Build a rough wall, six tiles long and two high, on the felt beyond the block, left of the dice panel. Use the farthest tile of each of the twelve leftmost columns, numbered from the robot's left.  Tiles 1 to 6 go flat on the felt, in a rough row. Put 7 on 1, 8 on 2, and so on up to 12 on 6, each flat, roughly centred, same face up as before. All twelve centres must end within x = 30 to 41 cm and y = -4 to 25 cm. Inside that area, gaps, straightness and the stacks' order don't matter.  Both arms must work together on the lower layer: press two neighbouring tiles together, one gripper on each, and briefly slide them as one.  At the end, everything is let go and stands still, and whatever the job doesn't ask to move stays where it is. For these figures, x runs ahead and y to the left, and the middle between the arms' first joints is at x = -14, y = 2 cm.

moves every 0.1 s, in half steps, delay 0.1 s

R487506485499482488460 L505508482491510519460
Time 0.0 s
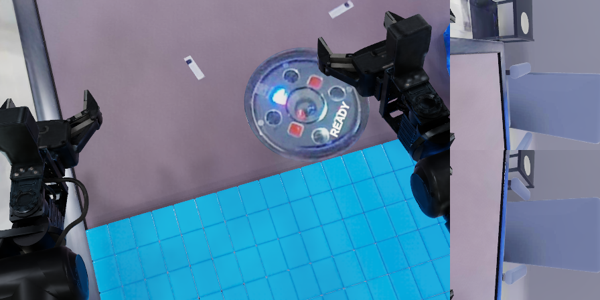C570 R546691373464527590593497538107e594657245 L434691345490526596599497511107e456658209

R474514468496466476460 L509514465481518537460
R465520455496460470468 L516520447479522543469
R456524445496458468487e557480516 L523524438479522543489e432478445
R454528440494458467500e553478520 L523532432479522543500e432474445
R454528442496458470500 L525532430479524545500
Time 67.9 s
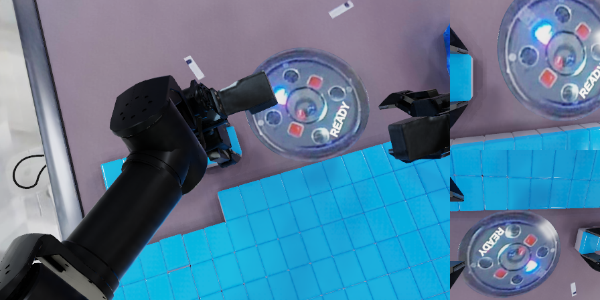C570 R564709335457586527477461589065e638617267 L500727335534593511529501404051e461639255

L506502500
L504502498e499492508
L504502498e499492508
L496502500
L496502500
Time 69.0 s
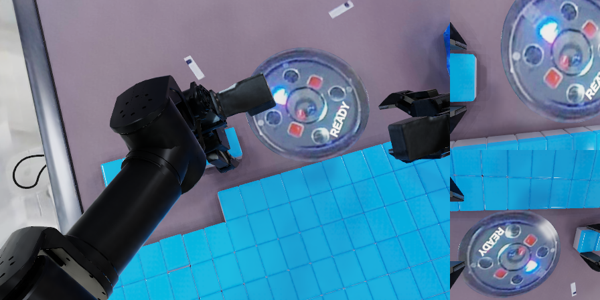C570 R564709335457586527477461589065e638617267 L500729335533594510529500404064e461638257

L506498500
hold
hold
L502488502513498509500
L500478504527496520500
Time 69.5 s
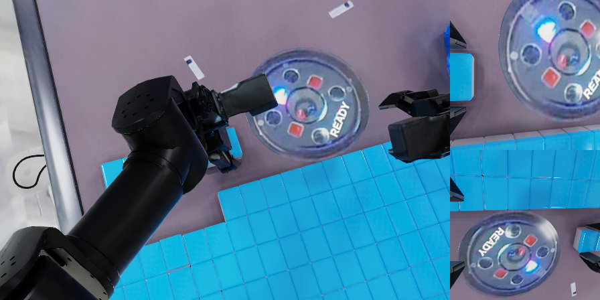C570 R564709335457586527477461589065e638617267 L500729335534594511529500404065e462638257

L504476476528496524500
L505474458528494524500
L508476442528496522500
L509478432528496522500e476528448
L509484427526496524500e488526451
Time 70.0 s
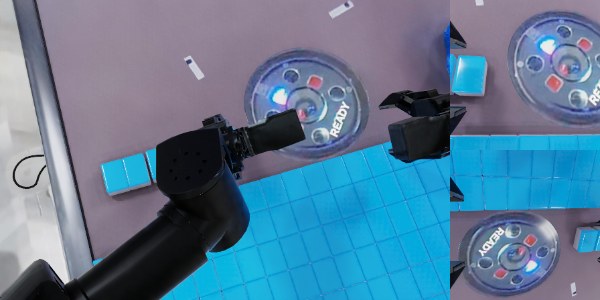C570 R564709335457586527477461589065e638617267 L499720329509591541532536412065e454647243

L509486428526498524500
L511496427526496522500
L507502426526494524500
L511506437526496524500
L512506447526496524500
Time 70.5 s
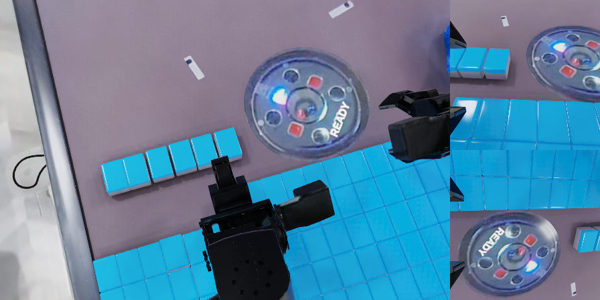C570 R564709335457586527477461589065e638617267 L499716314486575564524566429065e456653231

L507510466513496513500
L507512480e513508481
hold
hold
hold
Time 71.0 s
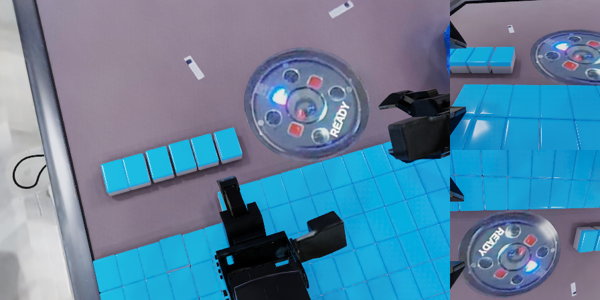C570 R564709335457586527477461589065e638617267 L500717309479568570520573435065e461656225

hold
L502508500
L502516498
L500514496
L500512498
L500510500
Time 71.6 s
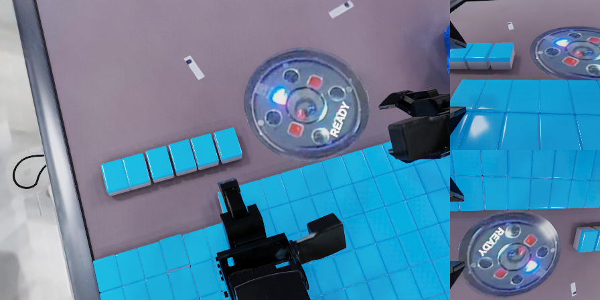C570 R564709335457586527477461589065e638617267 L501719309479568570520573435065e462657224

L498510500
L498510500e509504485
L498510506e511504487
L493510510
L493504512
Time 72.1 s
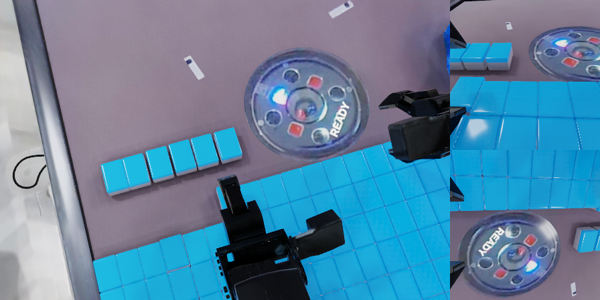C570 R564709335457586527477461589065e638617267 L500720311479568571520574435066e464657223

L493504514492502497500
L493506516484502495500
L488500521484502495500
L493496520490502495500e495496514
L495498512479502490500e486492521
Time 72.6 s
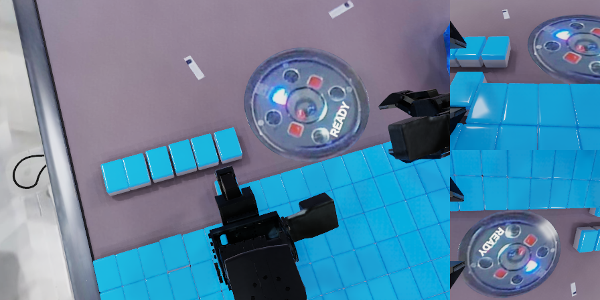C570 R564709335457586527477461589065e638617267 L499721314483576563522565428066e462655228

L496508498461500483500
L493494510461502483500
L493492512463502483500
L493494512463502483500
L491500509461502483500
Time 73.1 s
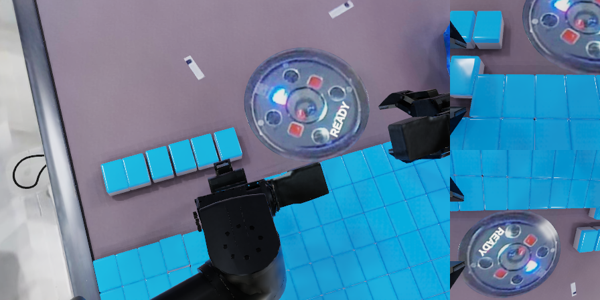C570 R564709335457586527477461589065e638617267 L501723313498595532528531409066e457651237

L489506513461502483500
L491508513461500483500
L491502511479500490500
L491496511
hold
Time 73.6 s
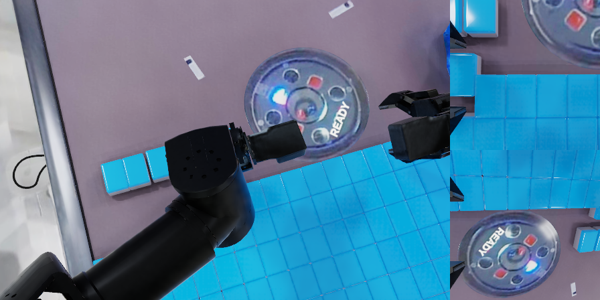C570 R564709335457586527477461589065e638617267 L500725314512599504528500404066e456645247

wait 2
L496500504500502502500
L493500508502504502500
L496508506
L496516502
L498520498
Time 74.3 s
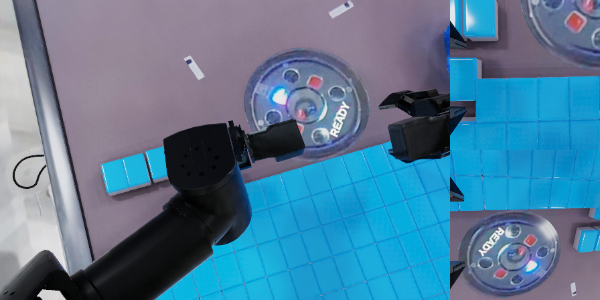C570 R564709335457586527477461589065e638617267 L499725315511599504527501404066e456645247

L504514496
L504512498
L504512500e499494508
L502508498498500498472e497494508
L496500502500500502472
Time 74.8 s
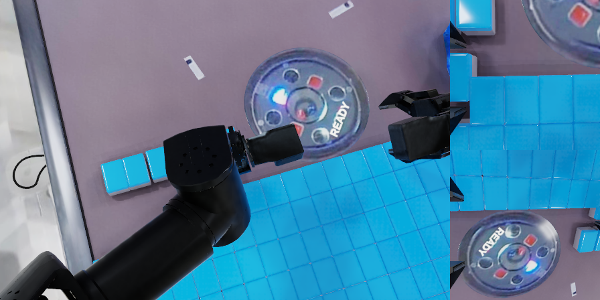C570 R564709335457586527477461589065e638617267 L500729314512599504527500404061e457645248

L496502500500500502482
L498502500500500500488
L500502500500500500488
L500502500500500500488
L496494500
L496486498
L496486500
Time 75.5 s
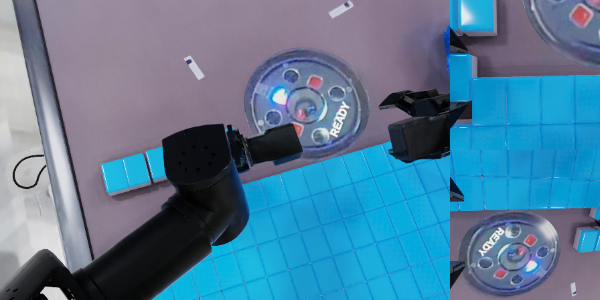C570 R564709335457586527477461589065e638617267 L499729314512599503527500404051e457645248

L500494502
hold
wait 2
L472482504
L441464508
L409456515
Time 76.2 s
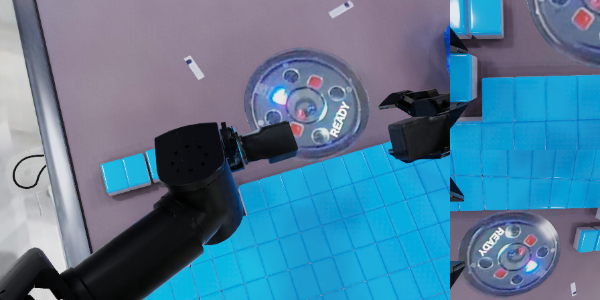C570 R564709335457586527477461589065e638617267 L495725314512599503526499404051e452644247

L396456518502498500490
L390468518
L392478518502496500490
L393492516
L392500518
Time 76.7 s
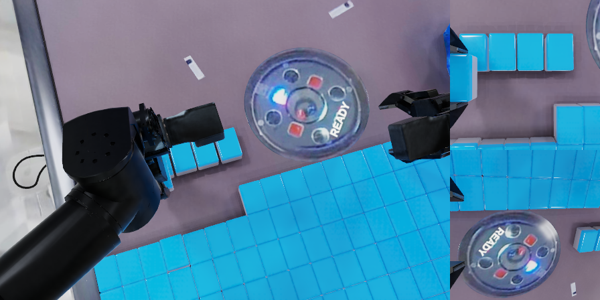C570 R564709335457586527477461589065e638617267 L469718318511599503527500404051e435638244

L405508513
L421512512
L461514507
L486512503
L502510502
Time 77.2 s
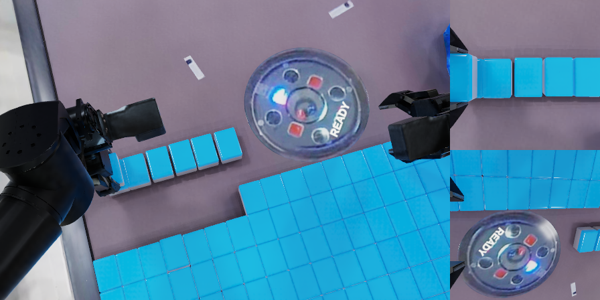C570 R564709335457586527477461589065e638617267 L451721320511599504528501404051e429635242

L506510500
L506506500
L506502500
L504500500
L504500500
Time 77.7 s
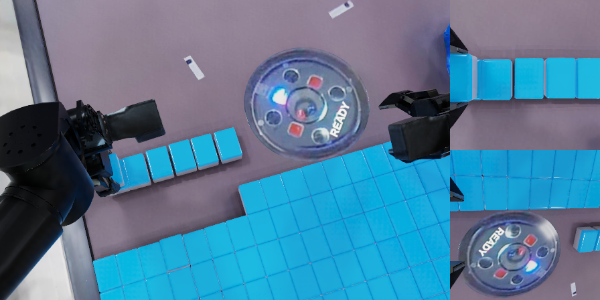C570 R564709335457586527477461589065e638617267 L451722320511599504528501404051e430636243

L504500500
L504500500
hold
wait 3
L500500500500498500516
L500500500500498500516
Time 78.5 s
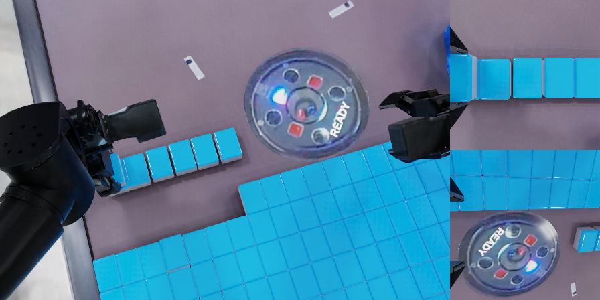C570 R564709335457586527477461589065e638617267 L451722320511599504528501404051e430636243

L500500500500500500512
hold
hold
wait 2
L500488500514500505500
L500476502525500510500
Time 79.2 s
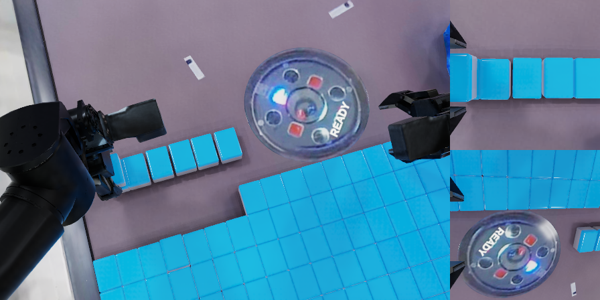C570 R564709335457586527477461589065e638617267 L451722321510599506529503404066e430636242

L529478490527500510500
L557482486527498510500
L594488479527500508500
L612496476527502510500
L624502473525504508500
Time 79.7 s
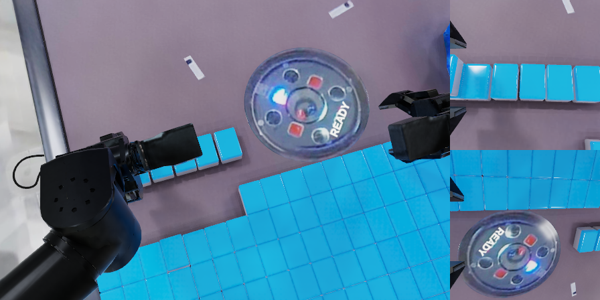C570 R564709335457586527477461589065e638617267 L463716320499594533529532410066e431642233

L622506471525502508500
L618508473527500510500
L622510471525502508500
L618512471523502508500
L615512470525500510500
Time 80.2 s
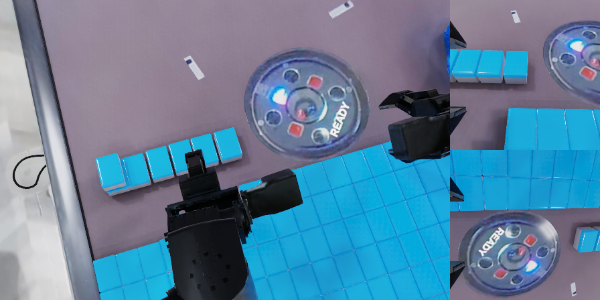C570 R564709335457586527477461589065e638617267 L492715316490581558525558422066e450652229

L598512473525500512500
L580512476525502510500
L539510485514500505500e551512466
L513512487e522506480
L496506498
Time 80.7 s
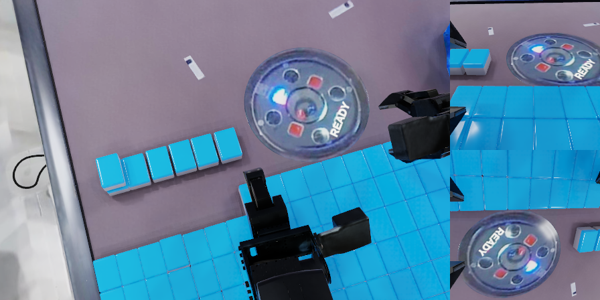C570 R564709335457586527477461589065e638617267 L510717312485567573519574436066e469657223

hold
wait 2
L502506498498502502500
L504514496
L504514498
L502512496
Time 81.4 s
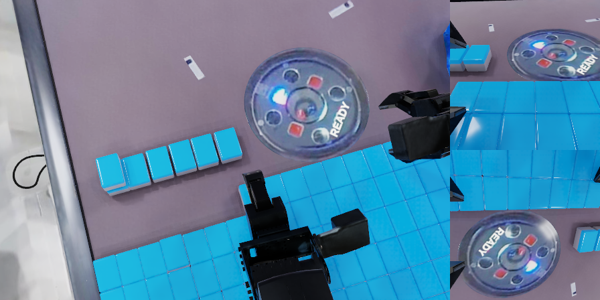C570 R564709335457586527477461589065e638617267 L511719312485568572519573435066e470658222

L498508502
L498508504
L497508508
L495508512
L495508510
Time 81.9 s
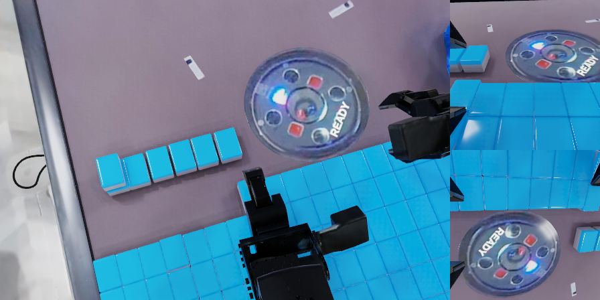C570 R564709335457586527477461589065e638617267 L510719314485567572519574435066e470657223

L493508512490500495500
L493508514484500493500
L491506519484500493500
L491504515488500495500
L489500511477502490500
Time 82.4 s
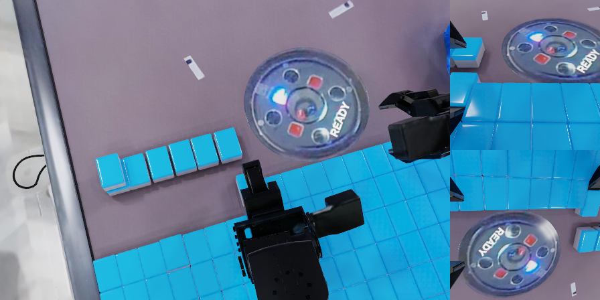C570 R564709335457586527477461589065e638617267 L510721317489575565522566428066e468656228

L492502501461504483500
L489492511461502483500
L491492509463502483500
L491496509463502483500
L487504509461500483500
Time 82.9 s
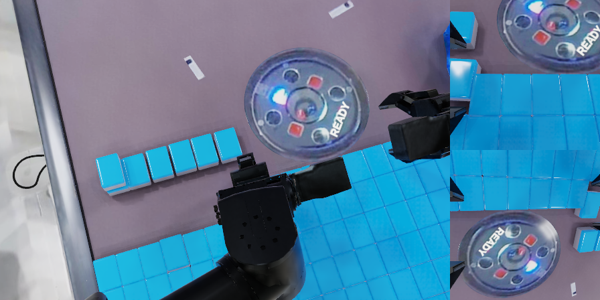C570 R564709335457586527477461589065e638617267 L510723315504594534527531409066e463651238

L487506513461500483500
L493508514459502481500
L493502514479500490500
L491496513
hold
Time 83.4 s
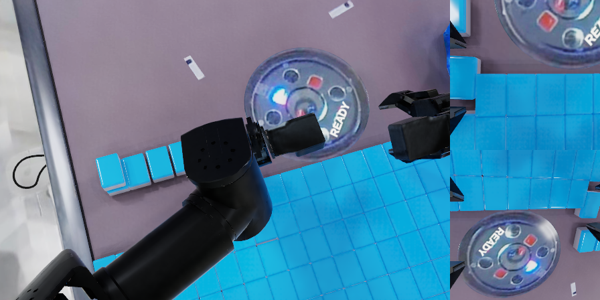C570 R564709335457586527477461589065e638617267 L509725316517598505528500404066e462645248

hold
hold
L498508500500502500500
L496516500502506500500
L496520498502508500500
L496516496
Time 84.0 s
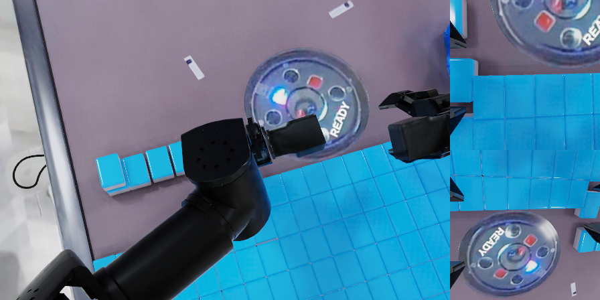C570 R564709335457586527477461589065e638617267 L509726317518598506526501403066e462645248

L496514496
L498514496e497494508
L502510496e495492510
L494504502500502502472
L494502502500500502472
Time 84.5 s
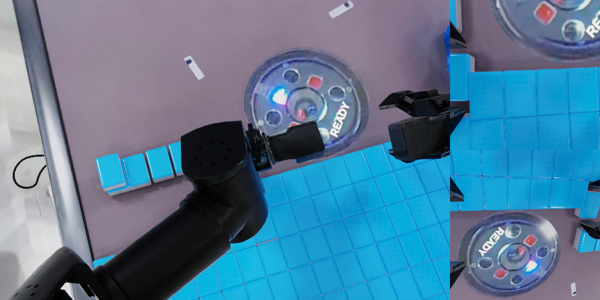C570 R564709335457586527477461589065e638617267 L509729316518598505524501403061e462645249

L496502498500500502482
L496502498500500500488
L498502498500500500488
L498502498500500500488
L496494498
L494486498
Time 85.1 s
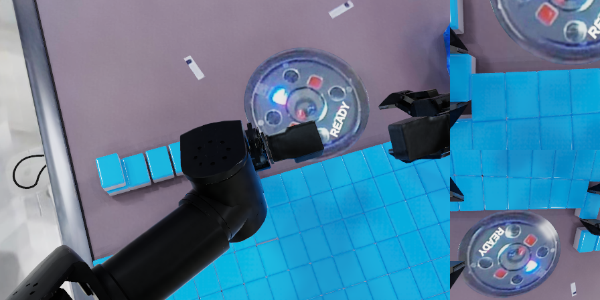C570 R564709335457586527477461589065e638617267 L509729316517598505524501403051e461645249

L498488500
L500494502
hold
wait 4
L471482506
L443468510500498500490
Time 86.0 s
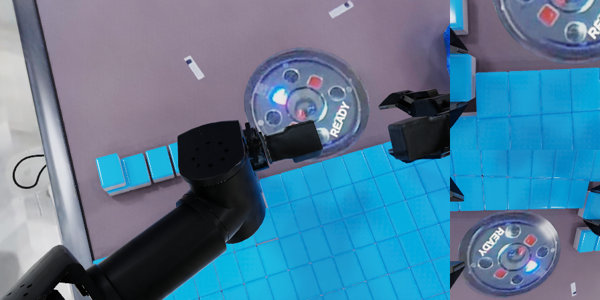C570 R564709335457586527477461589065e638617267 L508727316517598505524501403051e460645249

L412460520
L402458521500496500490
L394468524
L394478524
L394490520502496500490
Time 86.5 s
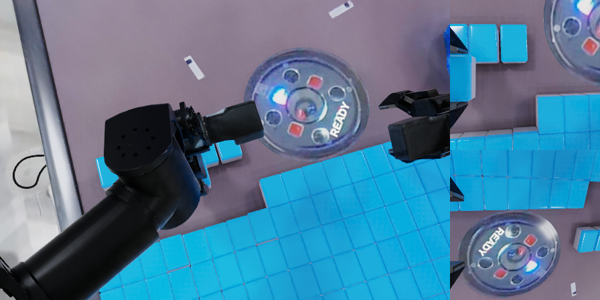C570 R564709335457586527477461589065e638617267 L485719319517598504526500403051e443640247

L392498520
L410508517500496500490
L423512514
L459512507
L480514503
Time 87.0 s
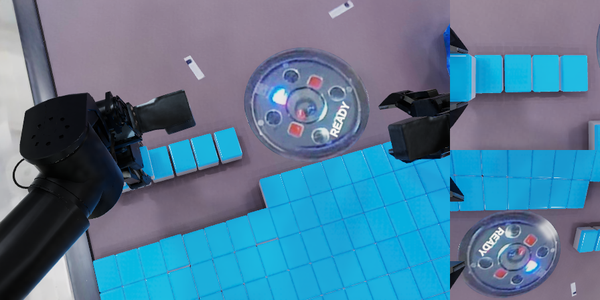C570 R564709335457586527477461589065e638617267 L464720323517598505527500404051e434637245

L498512502
L502510500
L504504500
L504502500
L504502500
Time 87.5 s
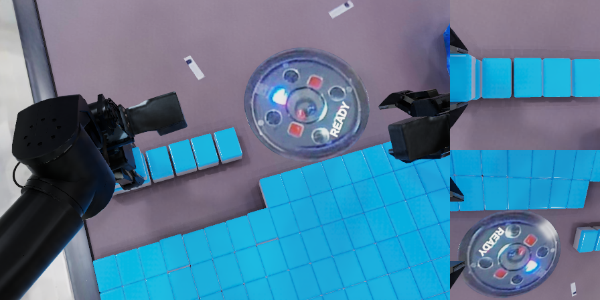C570 R564709335457586527477461589065e638617267 L461722323516598505528501404051e434637245

L504502500
L504502500
L504502500
L504502498
L504502498
hold
L502502498500498498516
L502502498500498500516
L500500498500500500512
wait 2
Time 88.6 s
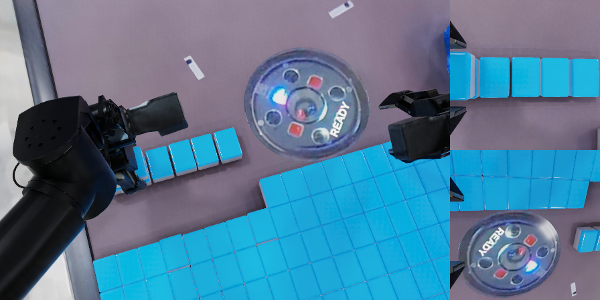C570 R564709335457586527477461589065e638617267 L461722323517598506529501404065e434637245

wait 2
L498486502512500505500
L498474504525500508500
L531474494529500508500
L559480484529500508500
L598488479528502506500
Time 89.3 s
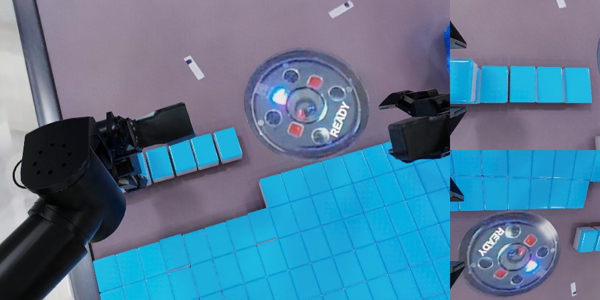C570 R564709335457586527477461589065e638617267 L462718324511597521529517406066e431639239

L610496474526502506500
L624500473528504506500
L622504473528502506500
L622508471528502506500
L622508473528502506500
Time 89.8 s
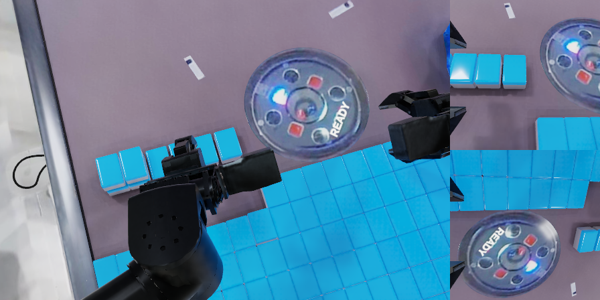C570 R564709335457586527477461589065e638617267 L490715321503586550526548416066e444649232

L620510471525502508500
L617512471525502508500
L600512475525502508500
L578512478525500508500
L541510483514500505500
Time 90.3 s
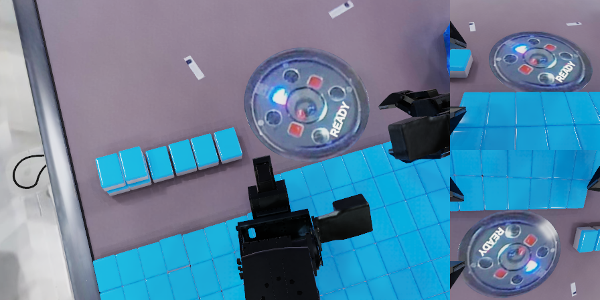C570 R564709335457586527477461589065e638617267 L515715317498571570521569431066e464656227

L517510487
hold
hold
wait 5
L502508498
L502514496500502498500
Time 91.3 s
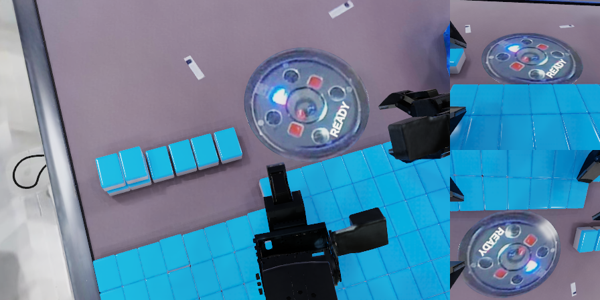C570 R564709335457586527477461589065e638617267 L520717315496567574520573435066e469657224

L498514496
L492512499
L494512500
L496510502
L494510504
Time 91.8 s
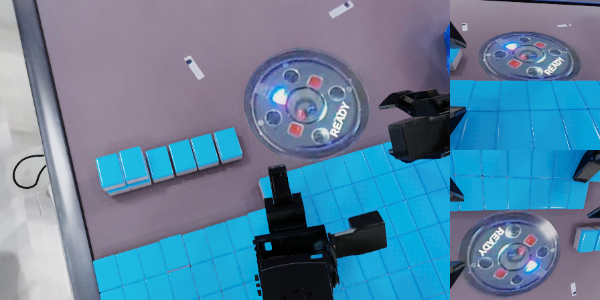C570 R564709335457586527477461589065e638617267 L521719315498566575519574436066e470657223

L493510508
L491510511
L491508509e495494520
L491508511490500497500e488492527
L491508515484502495500
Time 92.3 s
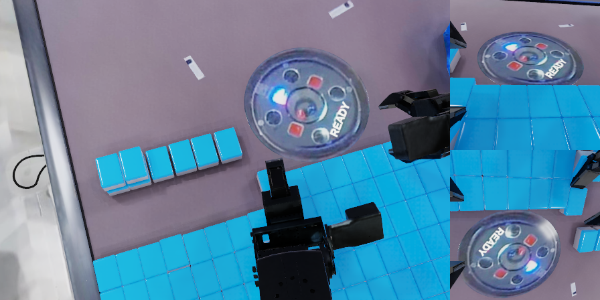C570 R564709335457586527477461589065e638617267 L520719318498567574520573434066e469656226

L489508517482500495500
L487506515486500497500
L485506507475500490500
L486506501461502483500
L486502503459502481500
